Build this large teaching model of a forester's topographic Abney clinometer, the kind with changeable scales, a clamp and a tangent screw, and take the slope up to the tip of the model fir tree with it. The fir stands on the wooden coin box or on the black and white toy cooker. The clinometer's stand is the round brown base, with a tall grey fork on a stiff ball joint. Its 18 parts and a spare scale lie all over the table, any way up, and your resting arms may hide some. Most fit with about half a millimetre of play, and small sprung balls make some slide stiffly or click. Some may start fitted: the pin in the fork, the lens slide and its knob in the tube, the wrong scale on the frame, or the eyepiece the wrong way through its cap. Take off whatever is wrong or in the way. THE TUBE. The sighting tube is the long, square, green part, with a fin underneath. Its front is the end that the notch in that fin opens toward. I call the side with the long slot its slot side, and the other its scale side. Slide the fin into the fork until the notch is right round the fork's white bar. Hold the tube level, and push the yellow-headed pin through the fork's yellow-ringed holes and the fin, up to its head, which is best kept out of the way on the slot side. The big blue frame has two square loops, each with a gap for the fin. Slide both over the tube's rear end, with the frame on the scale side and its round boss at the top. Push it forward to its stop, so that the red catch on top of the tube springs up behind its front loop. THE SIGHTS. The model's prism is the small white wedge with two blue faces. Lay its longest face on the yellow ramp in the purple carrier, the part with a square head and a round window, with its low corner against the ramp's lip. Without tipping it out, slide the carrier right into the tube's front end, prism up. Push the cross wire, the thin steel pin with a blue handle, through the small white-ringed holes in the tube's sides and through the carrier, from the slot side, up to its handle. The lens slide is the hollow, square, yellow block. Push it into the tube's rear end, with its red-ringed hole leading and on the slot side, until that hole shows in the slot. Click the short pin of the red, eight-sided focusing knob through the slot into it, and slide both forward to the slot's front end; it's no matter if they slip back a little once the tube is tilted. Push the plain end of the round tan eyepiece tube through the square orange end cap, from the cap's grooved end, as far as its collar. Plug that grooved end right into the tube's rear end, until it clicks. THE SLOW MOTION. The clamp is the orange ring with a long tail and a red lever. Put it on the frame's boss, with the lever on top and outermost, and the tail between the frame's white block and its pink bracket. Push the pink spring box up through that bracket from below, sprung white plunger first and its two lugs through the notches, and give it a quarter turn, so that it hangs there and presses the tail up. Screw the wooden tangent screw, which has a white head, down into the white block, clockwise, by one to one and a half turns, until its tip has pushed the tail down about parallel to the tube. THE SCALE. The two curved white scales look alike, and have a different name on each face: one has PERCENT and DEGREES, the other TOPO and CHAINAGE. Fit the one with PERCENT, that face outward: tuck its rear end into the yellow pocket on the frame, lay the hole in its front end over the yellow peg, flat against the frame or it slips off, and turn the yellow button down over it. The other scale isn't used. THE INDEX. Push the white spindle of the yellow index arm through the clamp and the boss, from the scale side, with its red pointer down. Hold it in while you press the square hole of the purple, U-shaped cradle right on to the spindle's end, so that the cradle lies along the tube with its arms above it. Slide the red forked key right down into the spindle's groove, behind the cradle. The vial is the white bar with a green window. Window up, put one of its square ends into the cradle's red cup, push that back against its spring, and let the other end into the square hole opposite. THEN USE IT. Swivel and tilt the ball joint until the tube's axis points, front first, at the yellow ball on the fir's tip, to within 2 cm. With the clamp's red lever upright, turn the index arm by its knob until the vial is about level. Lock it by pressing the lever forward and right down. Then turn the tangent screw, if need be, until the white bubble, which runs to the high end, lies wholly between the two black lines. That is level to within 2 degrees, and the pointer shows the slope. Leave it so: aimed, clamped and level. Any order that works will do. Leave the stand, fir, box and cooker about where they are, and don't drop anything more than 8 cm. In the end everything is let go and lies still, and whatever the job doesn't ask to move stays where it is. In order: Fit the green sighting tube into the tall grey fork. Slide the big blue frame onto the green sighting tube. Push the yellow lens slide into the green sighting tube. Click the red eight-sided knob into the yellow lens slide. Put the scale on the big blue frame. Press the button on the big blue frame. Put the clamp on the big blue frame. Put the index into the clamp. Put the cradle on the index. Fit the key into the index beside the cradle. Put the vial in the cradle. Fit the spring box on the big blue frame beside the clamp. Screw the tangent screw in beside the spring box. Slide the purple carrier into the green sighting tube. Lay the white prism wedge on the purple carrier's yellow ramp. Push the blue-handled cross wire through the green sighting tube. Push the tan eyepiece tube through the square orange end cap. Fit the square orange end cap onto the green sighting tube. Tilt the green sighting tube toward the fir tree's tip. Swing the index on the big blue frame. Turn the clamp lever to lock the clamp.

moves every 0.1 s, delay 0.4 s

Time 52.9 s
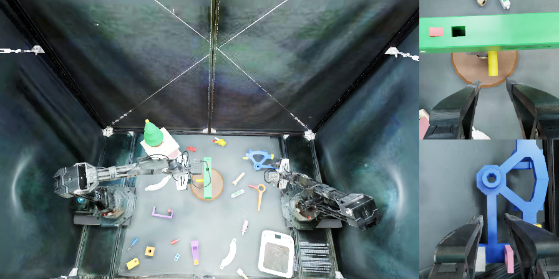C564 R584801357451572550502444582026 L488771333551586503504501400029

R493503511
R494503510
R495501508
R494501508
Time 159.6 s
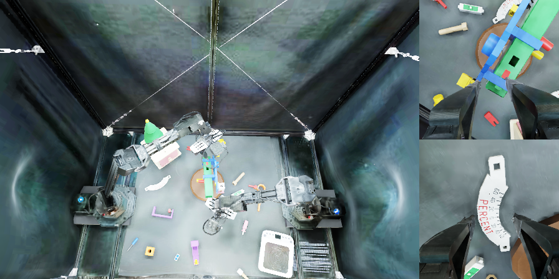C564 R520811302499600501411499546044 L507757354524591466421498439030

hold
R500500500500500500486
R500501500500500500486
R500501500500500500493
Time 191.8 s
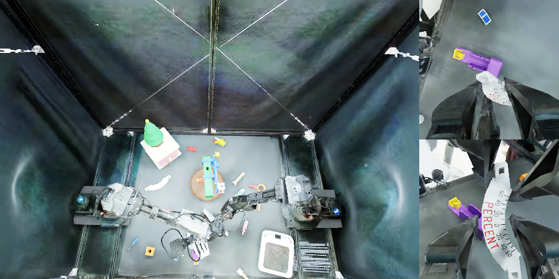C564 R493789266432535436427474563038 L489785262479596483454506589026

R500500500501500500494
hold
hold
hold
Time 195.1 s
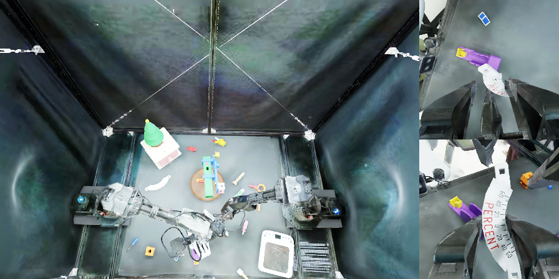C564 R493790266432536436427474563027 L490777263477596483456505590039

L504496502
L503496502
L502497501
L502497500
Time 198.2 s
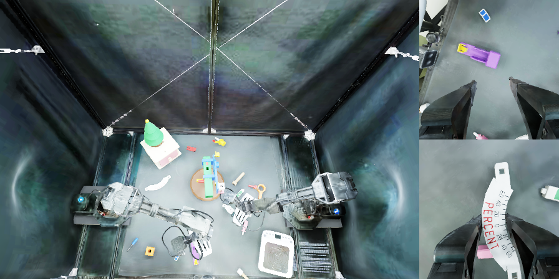C564 R537801300469595502557517581027 L492775264479596483455506589039

R516493567510521497490
R521496562505526495490
R526500557499530494490
R530505548492533494490
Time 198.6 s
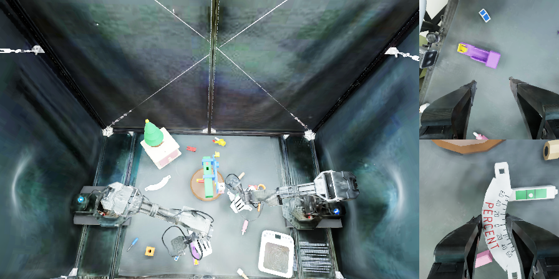C564 R540798316474596514578513561027 L492775264479596483455506589039

R532509541487534494490
R532510534484535495490
R531511530483535495490
R521509519489523496490
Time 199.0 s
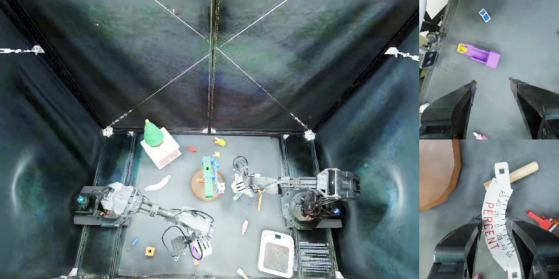C564 R547796336484596521595510529027 L492775264479596483455506589039

R512509508494510497490
R505508501498502497490
R504507501498500497490
R504507501499499497490
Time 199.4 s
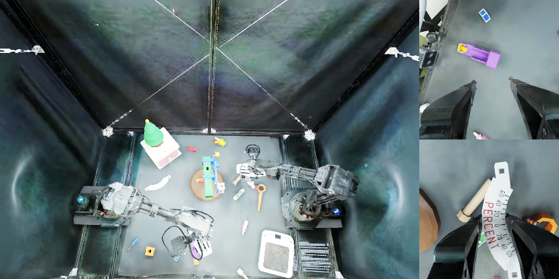C564 R557797346492599509599509488027 L492775264479596483455506589039

R504508501499499497490
R504506501
R503504501
R502502501
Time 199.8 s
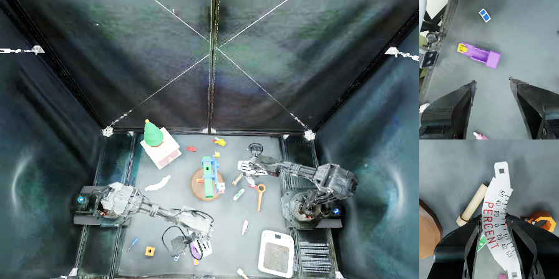C564 R557797346493599507599508486027 L492775264479596483455506589039

hold
hold
R509500508494513500490
R517499516488526501490
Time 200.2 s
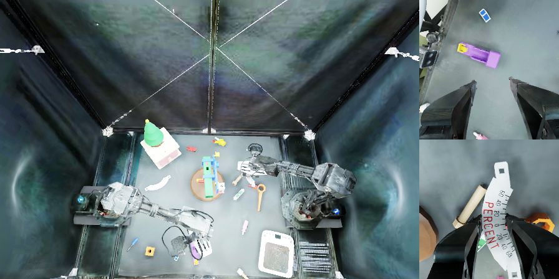C564 R557799346495600507599506486027 L492775264479596483455506589039

R522498522483534503490
R521496522482536505490
R517494520482536507490
R514492520482535508490
R513489522482535510490
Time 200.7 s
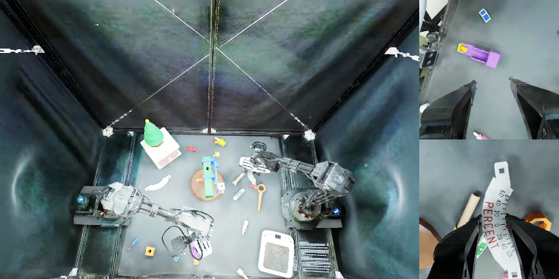C564 R562799351495600497593504463027 L492775264479596483455506589039

R513486525482535511490
R514484527483534513490
R514481529484534515490
R497482518483529518490
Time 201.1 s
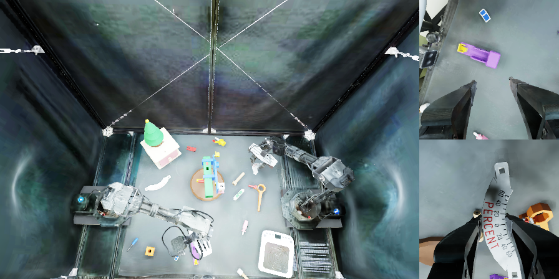C564 R569797359481596480568498427027 L492775264479596483455506589039

R481484508482524520490
R457491491479518518490
R443496482476515514490
R438499475475512510490
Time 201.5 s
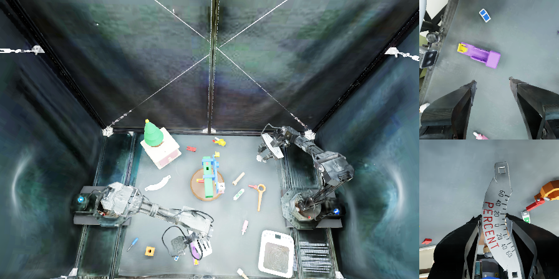C564 R573791368456586474535490407027 L492775264479596483455506589039

R438500471474511508490
R441500471473512506490
R442500471472512505490
R442501467470512503490
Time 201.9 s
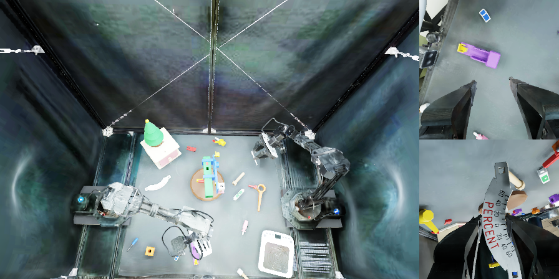C564 R557790364437569464519469407027 L492775264479596483455506589039

R442503464468513501490
R446502465466513500490
R451501466466512499490
R463486476464511500490
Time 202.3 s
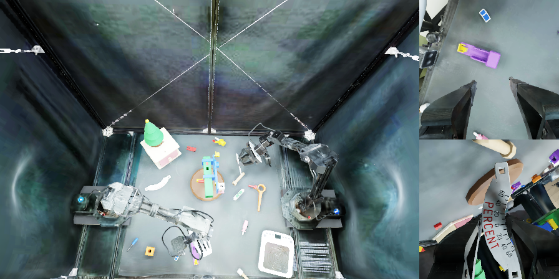C564 R537791354428552454507440420027 L492775264479596483455506589039

R474473486462510502490
R483461496461509504490
R488456500460507505490
R492458502464505506490
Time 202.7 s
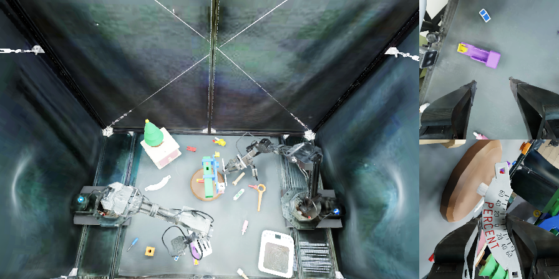C564 R521792343422534447495413450027 L492775264479596483455506589039

R495462504469503506490
R497475504481502504490
R499486503490501503490
R499493502496501501490
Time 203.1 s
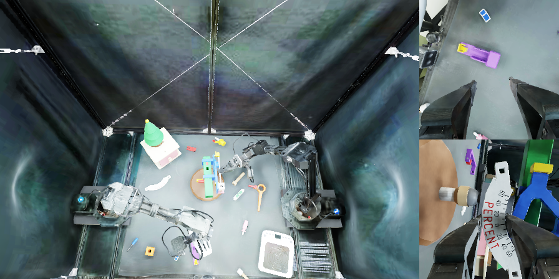C564 R516779343417507445495400495027 L492775264479596483455506589039

R500495501497501501490
R500495501
R499494500
R500496500
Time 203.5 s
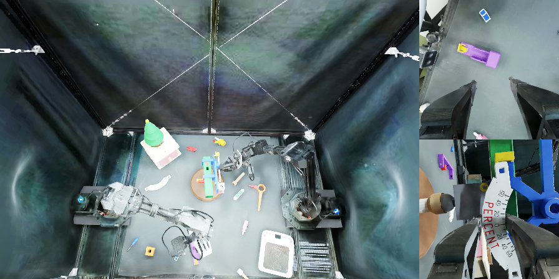C564 R516774343416497446498400510027 L492775264479596483455506589039

R500497500
R500498499
hold
hold
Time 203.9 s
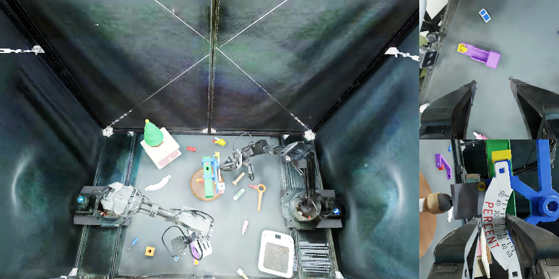C564 R515773344416495446499401511027 L492775264479596483455506589039

hold
R498499499
R495499498
R494499497
R492499497500501500490
R491500496
R492499496
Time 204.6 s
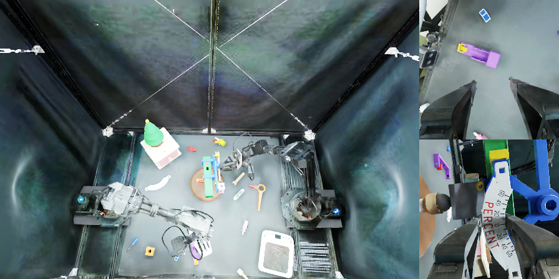C564 R515773344415494447499401512027 L492775264479596483455506589039

R495500497
R497500498
R497500499
R497500499
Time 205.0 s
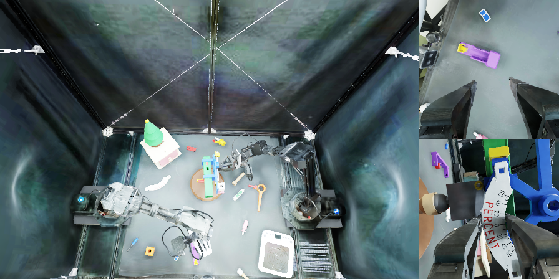C564 R513773343415494448499401513027 L492775264479596483455506589039

R498500498
R498500499
hold
hold
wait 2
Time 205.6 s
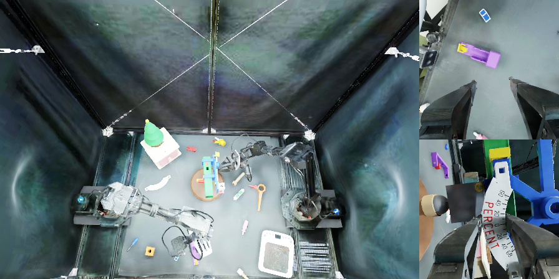C564 R513773343415495448499401513027 L492775264479596483455506589039

hold
R500500498
R501500496
R501500493500499500490
R502500492
R502500493
R502499496
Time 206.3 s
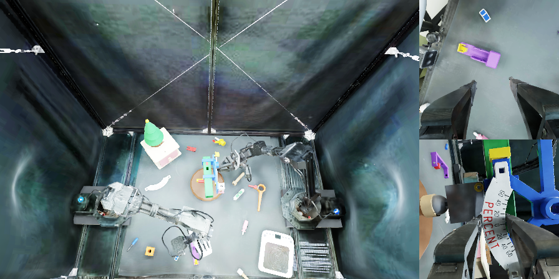C564 R512773343415495448499401512027 L492775264479596483455506589039

R502499497
R502498497
R501498498
R501499499
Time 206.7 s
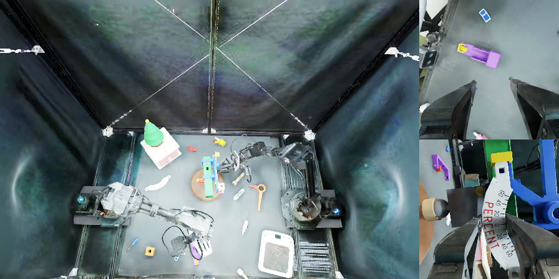C564 R512773341415495447499401512027 L492775264479596483455506589039

hold
hold
R500500498499498501490
R500499498
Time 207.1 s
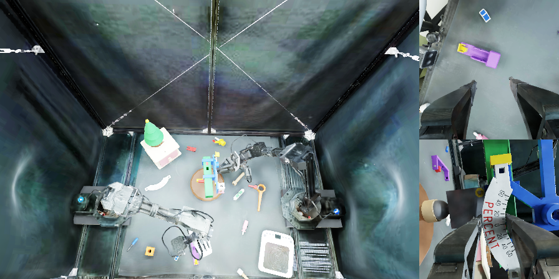C564 R512773341415494447499401512027 L492775264479596483455506589040

R499500497499496501490
R497501498500496500490
R496501499500495500490
R496501499499495500490
R496501499499496501490
R497501500
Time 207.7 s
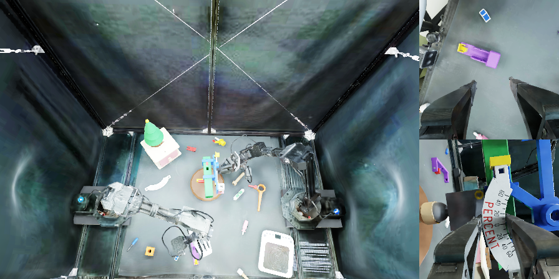C564 R513772340417494445499401512027 L492775264479596483455506589040

R497501500
R497501499
R497501500
R497501500
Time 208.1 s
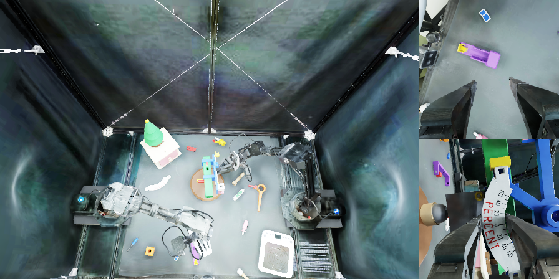C564 R512772340419494442499401512027 L492775264479596483455506589040

R498501500
R498501500
hold
hold
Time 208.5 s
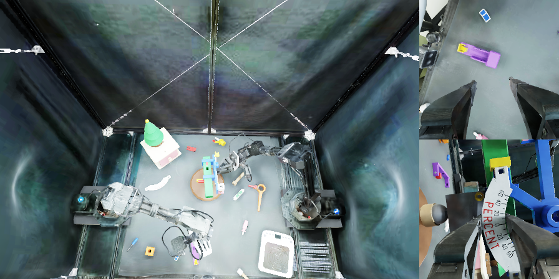C564 R512772340419493441499401512027 L492775264479596483455506589040

hold
L502493511500495500500
L504485521500490500500
L506474537500484501500
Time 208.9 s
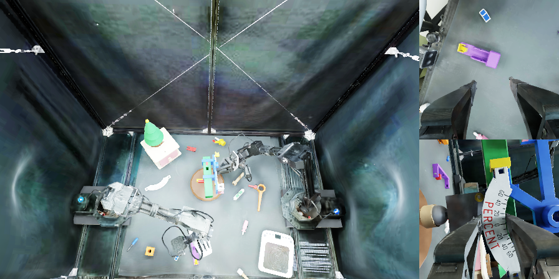C564 R512772340420493441499401513027 L492775264479596483455506589040

L507467548500480501500
L505462553500478500500
L502461554499477500500
L497461554499477500500
L494462554500477501500
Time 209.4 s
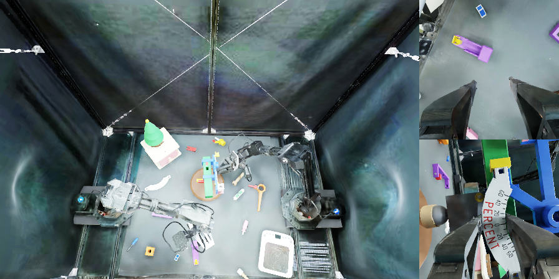C564 R512772340420493441499401513027 L493769274479596480441504581040

L491462552500477501500
L487463551500478501500
L484463551500477500500
L481464550500476501500
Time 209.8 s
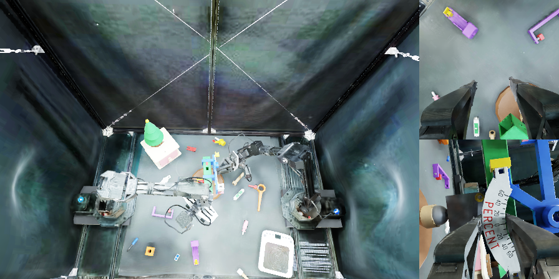C564 R512772340420493441499401513027 L493756293485596475420503560040

L486470549499472501500
L492478549499468501500
L504489546499465500500
L511496544499463500500
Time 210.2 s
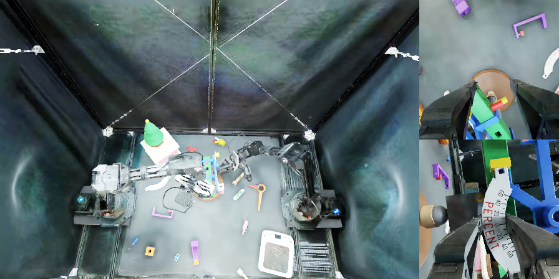C564 R512772340420493441499401513027 L487743312491595472406501535040

L517503542498463501500
L519508543497463501500
L524516546497467501500
L527522549496470502500
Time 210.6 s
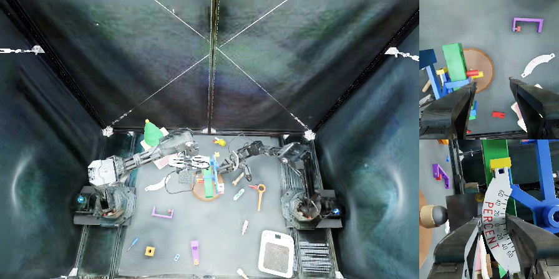C564 R512772340420493441499401513027 L486737328502595470400500492040

L531532545497481502500
L532539539498490502500
L529539531498495502500
L525537527498497502500
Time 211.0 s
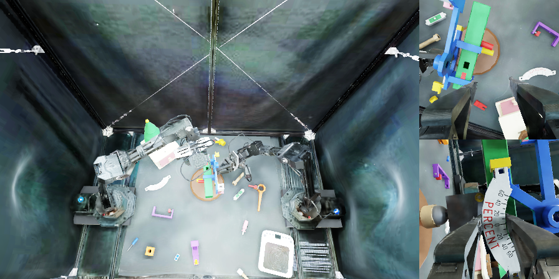C564 R512772340420493441499401513027 L493740344513595470413497451040

L519531523499497501500
L515527520
L509516512
L505509506
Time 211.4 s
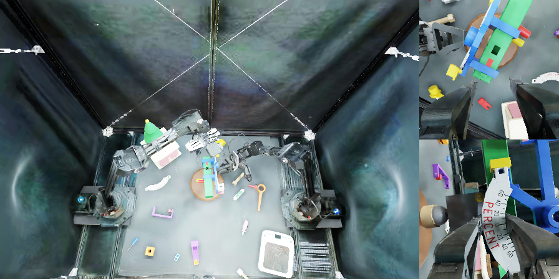C564 R512772340420493441499401513027 L503753355514594470418494444040

L503503503
L502503503
L502503503
L502503503
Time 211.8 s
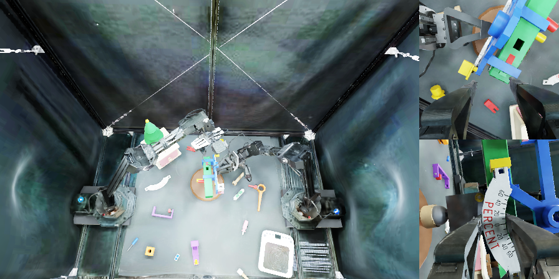C564 R512772340420493441499401513027 L506759359513594469419493442040

L501502502
L500501502
hold
hold
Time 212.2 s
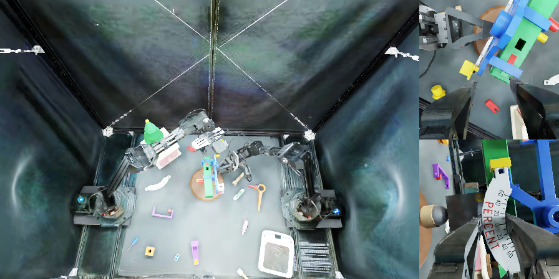C564 R512772340420493441499401513027 L506759360513594469419493442040

hold
hold
hold
R500500501500500499490
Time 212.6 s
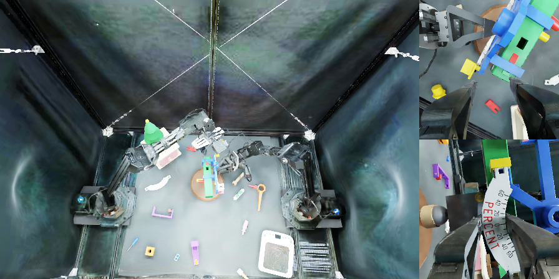C564 R512772340420493441499401513027 L506760360514594469419493442040

R499500500500499498490
R499499500501498498490
R500499500502498498490
R500499500502499498490
R500498501502499498490
R499499500
hold
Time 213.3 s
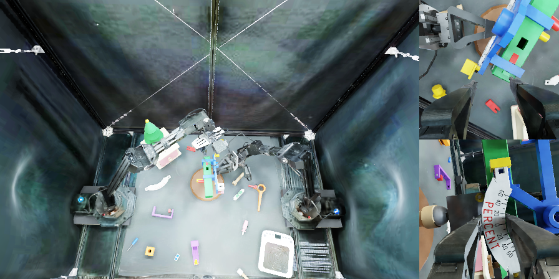C564 R511773340420494440497401513027 L506760360514594469419493442040

hold
hold
hold
hold
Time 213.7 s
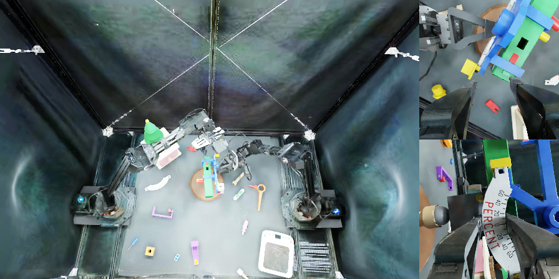C564 R511773340421496439496401513027 L506760360514594469419493442040

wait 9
R499498501501500499518
R499498501501500499518
R500498501501500500515
R504498500
R504498501
R503498501
R503498502
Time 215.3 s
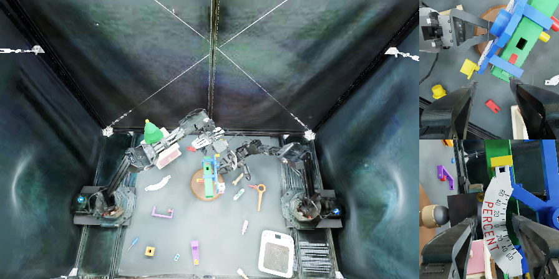C564 R510773339421497439494401512044 L506760360514594469419493442040

R511500508
R519502514
R525503523500503500500
R527505528500505499500
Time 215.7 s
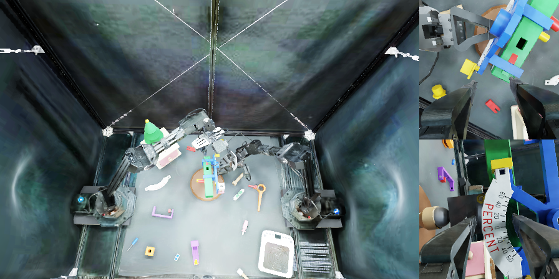C564 R511773339421497438495401512044 L506760360514594469419493442040

R525505536499508499478
R524505542499510499478
R519503537508510505488
R514501531517510509500
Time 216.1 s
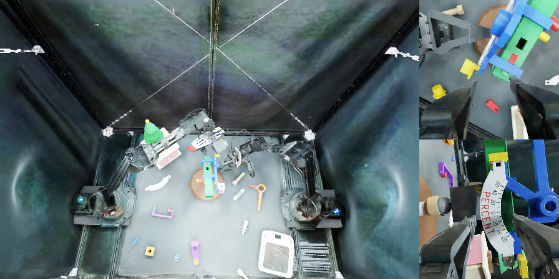C564 R518773347420497441496401511044 L506760360514594469419493442040

R506500518524507513500
R501497511529505514500
R498495505531503515500
R498492505532503515500
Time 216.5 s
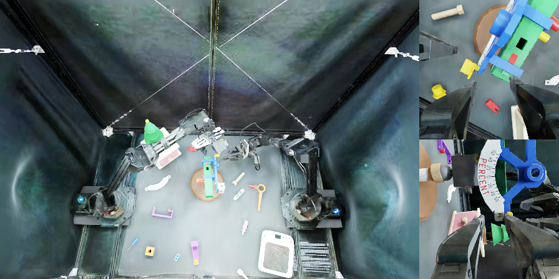C564 R525772360413497451503400500023 L506760360514594469419493442040

R498491504533504516500
R498491504534504516500
R498492503533503515500
R498493502533503514500
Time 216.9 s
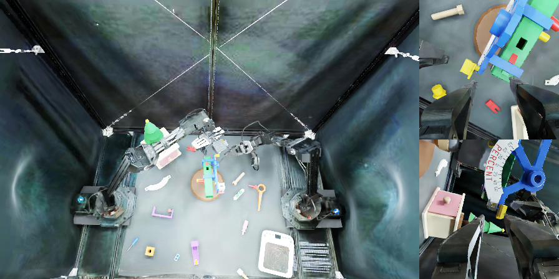C564 R525771362411498454522410462023 L506760360514594469419493442040

R498492502533503515500
R498492501533503515500
R498493500533503514500
R498493500533503514500
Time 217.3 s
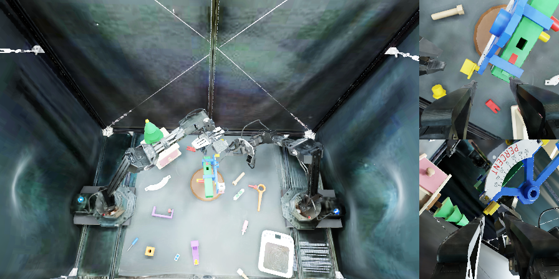C564 R525768363410498456536441428023 L506760360514594469419493442040

R498494499533503514500
R498494499533502514500
R498494498534502514500
R497494498534502514500
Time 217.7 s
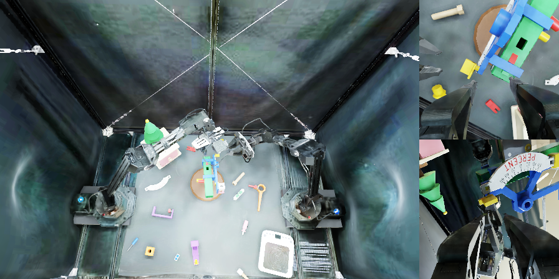C564 R524766363409499459541485410023 L506760360514594469419493442040

R497494498534502513500
R498494499534503513500
R498494498534503513500
R497495498534502513500
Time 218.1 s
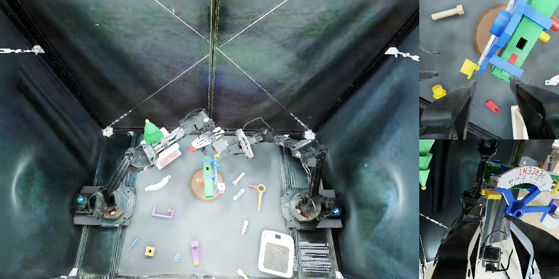C564 R524763364408499461537532413023 L506760360514594469419493442040

R497494497535502513500
R497494497535502513500
R497495498535502512500
R497496498535502512500
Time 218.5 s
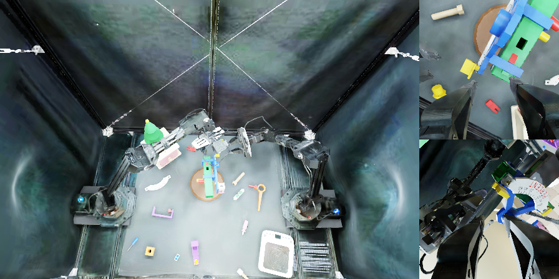C564 R524761365407499463525572435023 L506760360514594469419493442040

R497503498533502511500
R497511498530502510500
R497520498518501506500
R498527498506500502500
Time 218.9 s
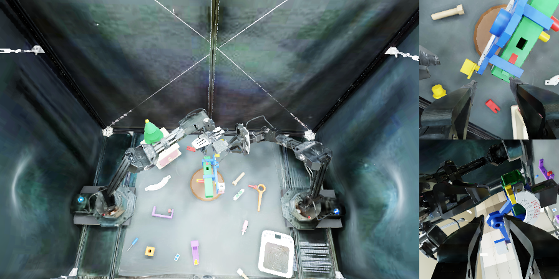C564 R523759365406499465509596473023 L506760360514594469419493442040

R498523497
R498515497
R498510497
R498508497
